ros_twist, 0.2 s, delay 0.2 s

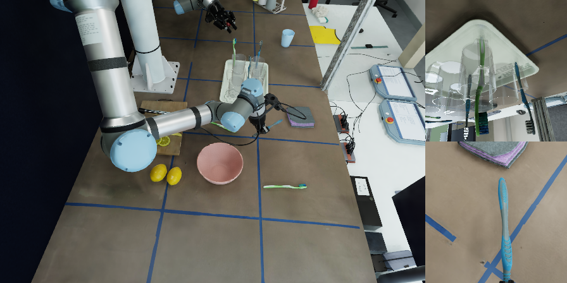R 584 -426 88, 26 12 -96, 56 -82 5, 6. L 435 187 214, 68 -57 -47, 67 74 7, 42. Camera 403 -1121 985, -3 57 -82, 100 7 1

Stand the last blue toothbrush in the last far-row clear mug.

right_twist: {linear: {x: -0.006, y: 0.085, z: 0.145}, angular: {x: -0.20, y: -0.30, z: 0.61}}
right_gripper: {position: 0.000}
left_twist: {linear: {x: 0.000, y: 0.000, z: 0.000}, angular: {x: 0.00, y: 0.00, z: 0.00}}
left_gripper: {position: 0.042}
